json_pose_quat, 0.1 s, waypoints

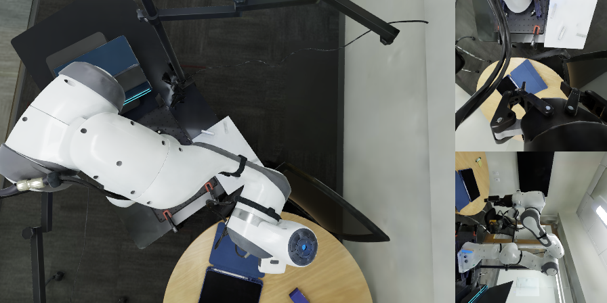R 340 161 268, -3 -21 -98, -6 98 -21, 88. Camera 162 189 1067, -10 6 -99, 57 82 -1
{"arm": {"position": [0.340, 0.161, 0.268], "rotation": [0.017, 0.029, -0.994, 0.106], "gripper": 0.088}}

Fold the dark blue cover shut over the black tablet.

{"arm": {"position": [0.365, 0.144, 0.208], "rotation": [0.024, 0.086, -0.982, 0.167]}}
